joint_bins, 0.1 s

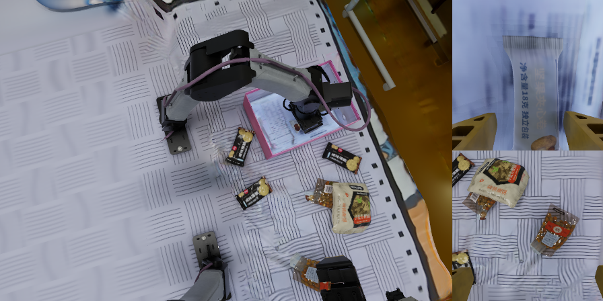R joints -12 76 96 -83 -6 -11, 271 -271 301, 46 0 -89, 1 -100 0, 94. L joints -14 116 79 -39 3 -24, 411 123 23, 23 -10 -97, 16 -98 14, 50. Camera 105 -24 804, 4 15 -99, 96 -28 0

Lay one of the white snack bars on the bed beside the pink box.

128 128 128 128 128 128 255 128 130 130 127 128 128 133
